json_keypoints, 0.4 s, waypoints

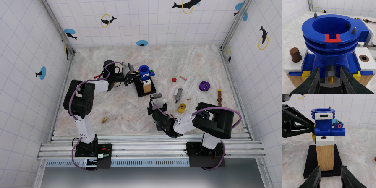R 261 -32 138, 98 19 -11, 19 -98 1, 26. L 412 56 135, 27 -93 -25, -96 -28 0, 25. Camera -174 2 945, 49 4 -87, 0 -100 -4
{"right": {"points": [143.9, -55.3, 150.4, 256.6, -9.9, 137.4, 265.5, -55.0, 138.1]}, "left": {"points": [378.7, 167.5, 165.7, 390.0, 49.7, 135.3, 433.4, 62.6, 135.2]}}

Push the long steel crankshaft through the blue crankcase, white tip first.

{"right": {"points": [143.9, -55.4, 150.5, 256.7, -10.1, 137.6, 265.5, -54.7, 138.2]}, "left": {"points": [377.3, 167.7, 162.5, 389.8, 50.5, 131.7, 429.9, 62.4, 131.0]}}
